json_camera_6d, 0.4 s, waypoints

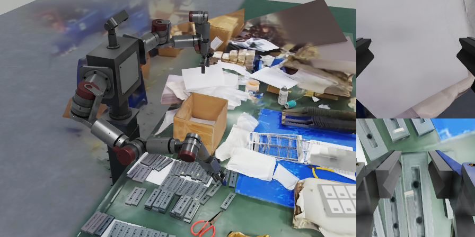R 201 299 1712, 40 62 67, 73 23 -64, 29. L 175 -307 2291, 3 83 55, -35 53 -78, 82. Camera 1285, 0 -83 -56
{"right": {"position": [0.201, 0.299, 1.712], "rotation": [0.553, -0.750, 0.363, 0.730, 0.227, -0.644], "gripper": 0.029}, "left": {"position": [0.175, -0.307, 2.291], "rotation": [0.936, 0.168, -0.308, -0.350, 0.526, -0.775], "gripper": 0.082}}

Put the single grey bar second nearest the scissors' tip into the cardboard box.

{"right": {"position": [0.178, 0.160, 1.710], "rotation": [0.420, -0.858, 0.295, 0.758, 0.153, -0.634], "gripper": 0.000}, "left": {"position": [0.176, -0.308, 2.294], "rotation": [0.936, 0.168, -0.308, -0.350, 0.526, -0.775], "gripper": 0.082}}
